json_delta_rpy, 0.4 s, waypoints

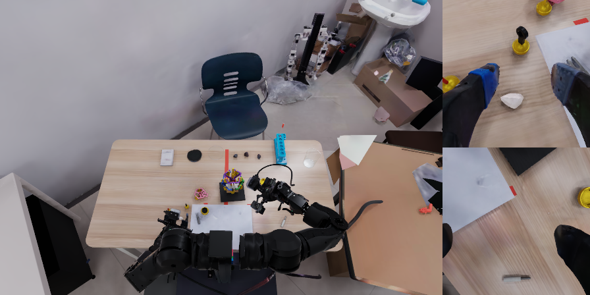R 276 -126 169, 24 33 -91, 86 -51 4, 79. L 238 219 48, 82 -25 -51, -29 -96 0, 44. Camera -139 9 1249, 53 2 -85, 1 -100 -2

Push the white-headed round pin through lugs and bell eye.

{"right": {"position": {"x": -0.1, "y": -0.1, "z": 0.0}}, "left": {"position": {"x": 40.3, "y": -12.9, "z": -38.0}, "rotation": {"roll": -0.4, "pitch": -0.8, "yaw": -0.9}, "grip": 0.49}}
